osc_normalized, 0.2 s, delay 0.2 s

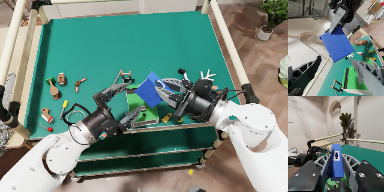R 525 -70 221, 60 79 -9, 78 -61 -14, 28. L 528 11 153, 60 -80 0, -49 -36 -79, 80. Camera 179 6 746, 51 -5 -86, -9 -100 1

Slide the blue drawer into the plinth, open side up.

[-0.147, -0.018, -0.021, -0.173, -0.138, -0.025, 1.00, -0.007, 0.009, 0.013, 0.174, -0.119, -0.048, -0.65]
